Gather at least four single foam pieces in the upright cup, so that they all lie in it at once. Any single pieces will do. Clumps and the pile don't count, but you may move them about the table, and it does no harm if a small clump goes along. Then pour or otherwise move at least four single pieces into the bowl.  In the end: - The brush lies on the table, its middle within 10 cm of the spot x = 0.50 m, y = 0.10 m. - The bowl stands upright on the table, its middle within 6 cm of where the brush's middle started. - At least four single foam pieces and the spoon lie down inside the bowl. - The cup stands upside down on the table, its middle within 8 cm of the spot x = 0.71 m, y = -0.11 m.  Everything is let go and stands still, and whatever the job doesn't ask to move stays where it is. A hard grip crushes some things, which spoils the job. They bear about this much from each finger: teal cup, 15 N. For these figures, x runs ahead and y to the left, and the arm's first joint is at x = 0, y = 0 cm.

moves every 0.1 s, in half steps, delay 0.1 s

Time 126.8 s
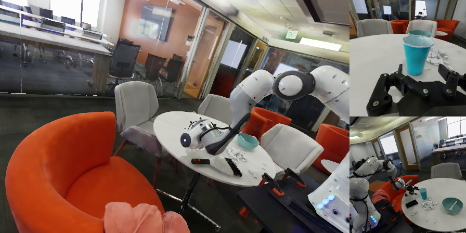C522 R608626497569523568570500429088e618510419

R497502495
R499498496
R501498496
R503498497
R503498497
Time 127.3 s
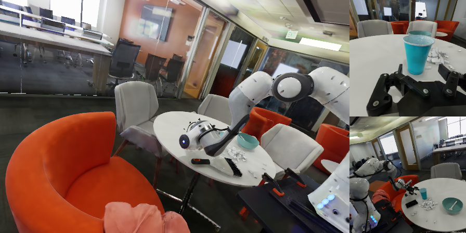C522 R607627497569522569570500429088e618512419

R503498497
R503498497
hold
hold
hold
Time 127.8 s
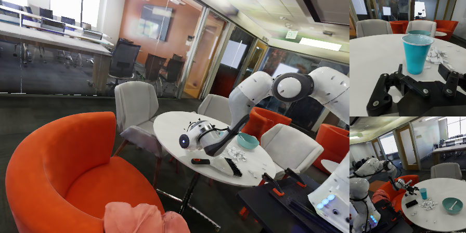C522 R607627496570522568570500428088e618512419

hold
R505506510500506500500
R509516518500514500500
R519526532498520499500
R528538543498522499500
R537540548496516499500
R543536550496510499500
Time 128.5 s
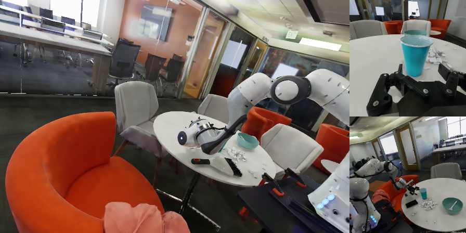C522 R610628499575522562563501422088e618515420

R543528543497506497500
R537522540
R532518538
R528518537494496500500
R525518533494496500500
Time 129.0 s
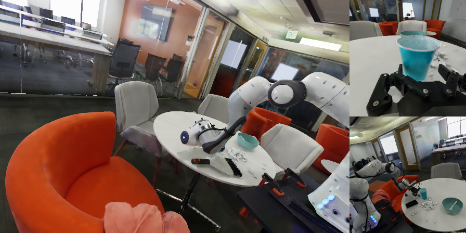C522 R618630505579521558559501419088e621518424

R524516531494494500500
R517516525494494500500
R512514521496494501500
R507512517496492501500
R503512516496492499500
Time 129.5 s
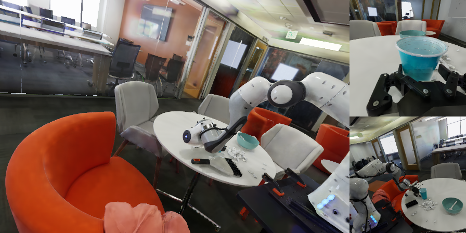C522 R622630508580522556558501418088e622518426

R501510515496492499500
R501510515496492499500
R501510515496492499500
R501510515496492499500
R500510513496494499500
R501508509
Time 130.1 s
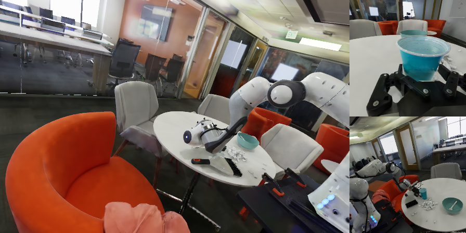C522 R622631509579522558559501419088e622518426

R500504506
R499504502
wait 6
R498498499
R498496499
R498496499
R498496499
R498496499
R498496499
R498496499
R498494499
R500496500
R500496500
R500496500
R500496500
R501494498
R503492499
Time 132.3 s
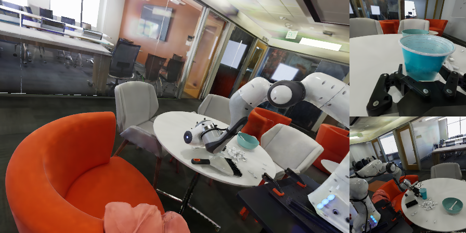C522 R622632510578523559560500420088e623519426

R503492499
R503492499
R503492499
R503494497
R503494497
R503496497
R503498497
R503500497
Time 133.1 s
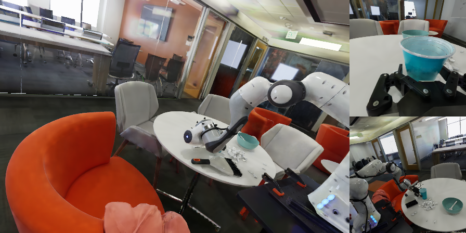C522 R622631510578522559560500420088e623518426

hold
hold
hold
hold
hold
